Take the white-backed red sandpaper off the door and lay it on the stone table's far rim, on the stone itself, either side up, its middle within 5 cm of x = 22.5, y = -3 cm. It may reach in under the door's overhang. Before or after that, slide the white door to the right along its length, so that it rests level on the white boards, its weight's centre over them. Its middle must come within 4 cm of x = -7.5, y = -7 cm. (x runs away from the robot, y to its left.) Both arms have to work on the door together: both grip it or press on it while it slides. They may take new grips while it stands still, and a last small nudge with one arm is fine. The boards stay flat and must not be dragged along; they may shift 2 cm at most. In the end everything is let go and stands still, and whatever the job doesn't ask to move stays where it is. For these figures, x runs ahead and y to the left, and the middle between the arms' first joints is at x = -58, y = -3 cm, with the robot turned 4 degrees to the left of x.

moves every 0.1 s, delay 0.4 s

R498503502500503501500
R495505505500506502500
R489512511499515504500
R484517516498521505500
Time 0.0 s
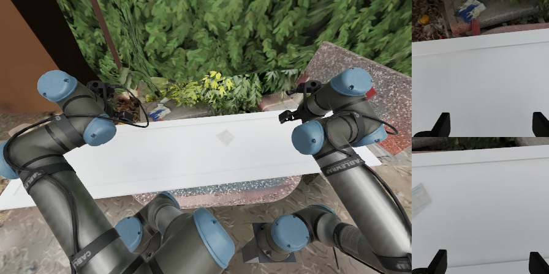C549 R591627377501588547600499500088 L408622375498586551600501502087

R478525521498529507492
R476528523498532508492
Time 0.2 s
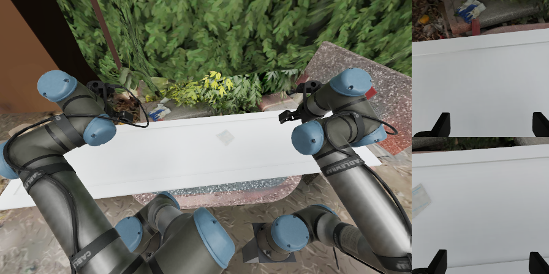C549 R590627378502588547600499498088 L408622375498586551600501502087

R474529525498535509488
R474529526497535509495
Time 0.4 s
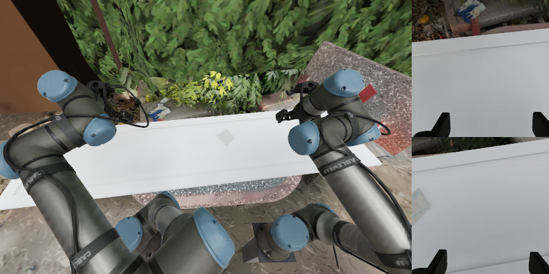C549 R588629380504588546599502488088 L408622375498586551600501502087

R473529526497535509491
R473528526498535509495
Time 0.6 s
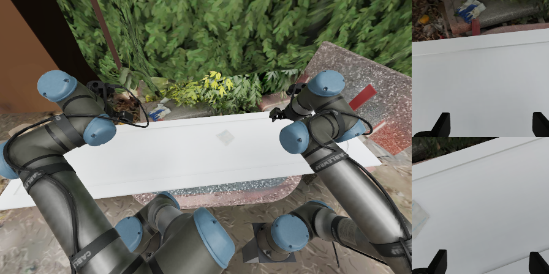C549 R584634384509589544595506469084 L408622375498586551600501502087

R473528525498535509491
R473528525498535509495
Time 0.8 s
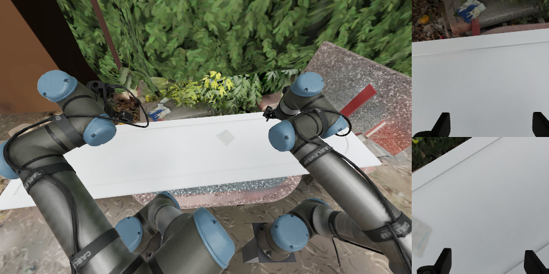C549 R580640388513591540585510449078 L408622375498586551600501502087

R473529525498535509492
R472528526498535509500
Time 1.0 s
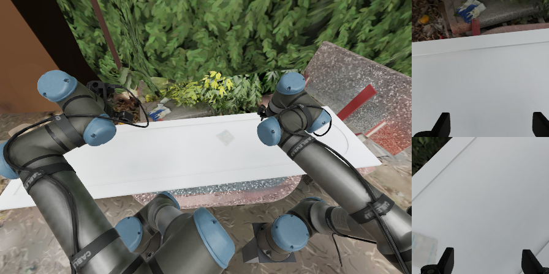C549 R575645393516592535571514431073 L408622375498586551600501502087

R472529526498535509492
R472528526497535509495
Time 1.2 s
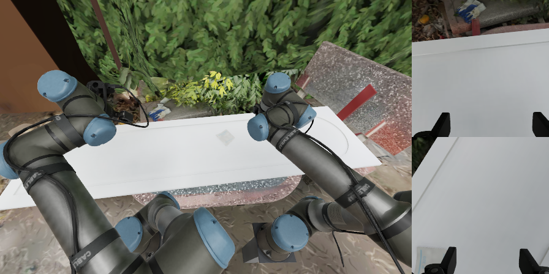C549 R570650397518594530553516417068 L408622375498586551600501502087

R473529525497535509491
R473529525498536509495
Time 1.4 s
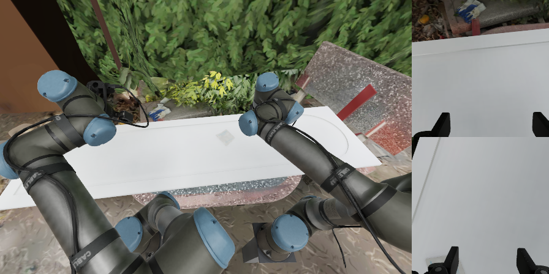C549 R565656402519595524532517407064 L408622375498586551600501502087

R473530525498536509491
R473529526498535509495
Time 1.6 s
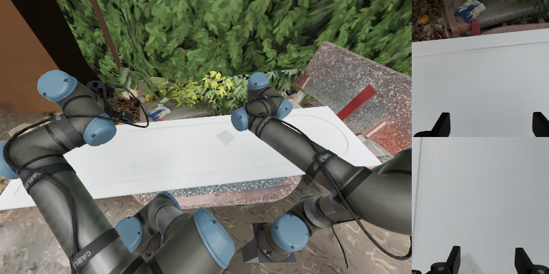C549 R560661406519597518509517402060 L408622375498586551600501502087

R472528526498535510491
R472528526498535509495
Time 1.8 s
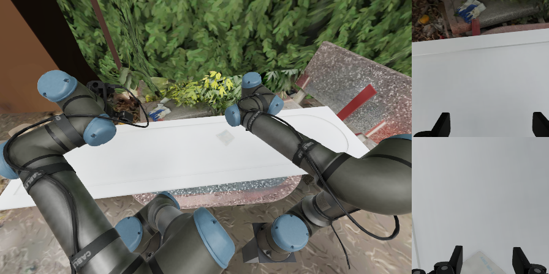C549 R555666411517598512486515402056 L408622375498586551600501502087

R475526523498532508493
R478523521498527507500
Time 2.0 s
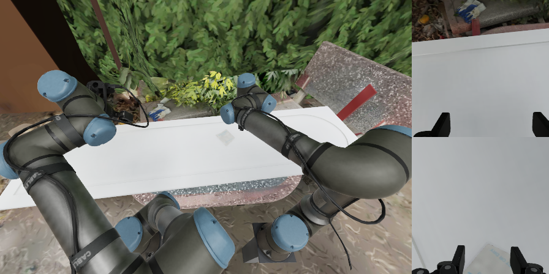C549 R550672415513599508463512408051 L408622375498586551600501502087

R485516514499519505500
R490510510499513504500
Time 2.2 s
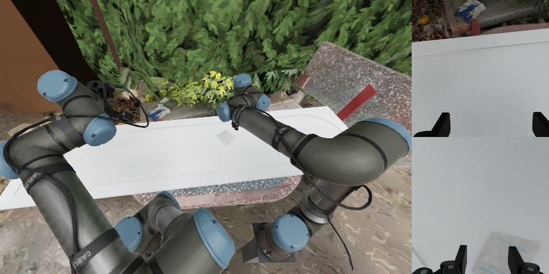C549 R545677420509600504443508418046 L408622375498586551600501502087

R496504505499506502500
R498501503
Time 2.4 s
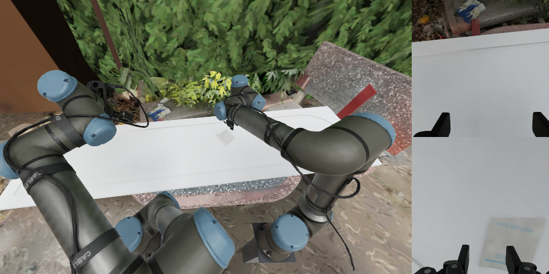C549 R541682424504600501427504431043 L408622375498586551600501502087

hold
hold
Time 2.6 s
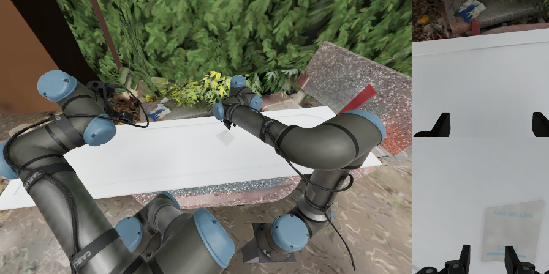C549 R538685427501600500420501440042 L408622375498586551600501502087

hold
R500508499
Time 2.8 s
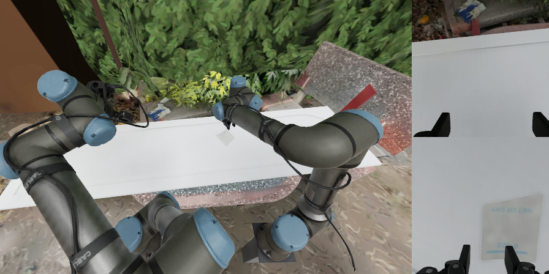C549 R537686427500600500418500443042 L408622375498586551600501502087

R501515497
R501529495
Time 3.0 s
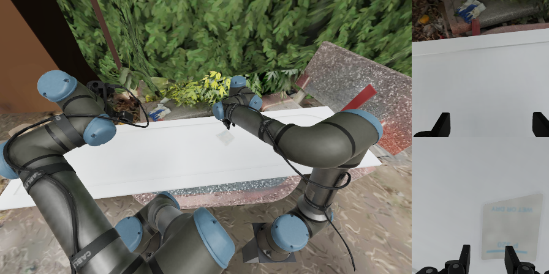C549 R537686428500600499418500443042 L408622375498586551600501502087

R501536495500501500500
R501534496
R500526498
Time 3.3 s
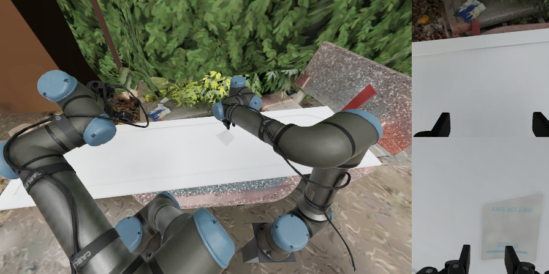C549 R537687427500600499418500443042 L408622375498586551600501502087

R500514499
R500507500
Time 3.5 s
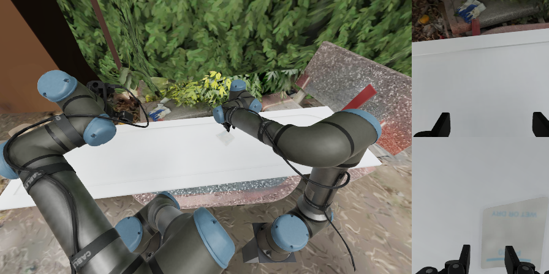C549 R538692426500600500417500444042 L408622375498586551600501502087

R500501500500500500460
R500501500500500500460
